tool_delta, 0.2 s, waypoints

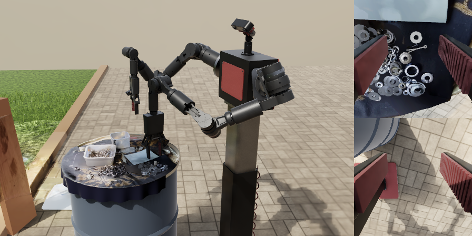R -260 741 2153, -1 100 -1, -34 1 94, 60. L -112 795 1645, 0 100 1, 83 0 56, 59. Camera 838, 0 34 94, 100 0 0

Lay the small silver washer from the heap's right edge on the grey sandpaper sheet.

R500499500500500500458 L501501504500500500468
